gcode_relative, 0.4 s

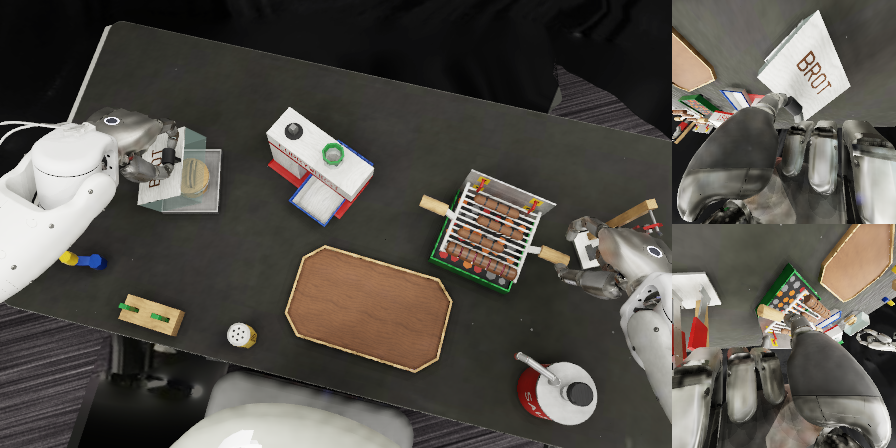R 539 -254 138, 4 34 -94, -99 11 0, 41, tips -45 -76 201, -41 -125 201, -17 -80 100, 3 -81 93, 21 -87 83. L 487 405 127, 6 -16 -98, 94 33 1, 24, tips -34 86 197, -33 120 198, -12 80 100, 7 81 93, 26 87 83. Camera 251 30 972, 25 9 -96, 33 -95 0

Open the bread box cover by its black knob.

T1 G91 G1 X0.0 Y0.0 Z0.0 A0.0 B0.0 C0.0 S43.9
T2 G91 G1 X-5.9 Y17.2 Z5.0 A0.0 B0.0 C0.0 S0.0
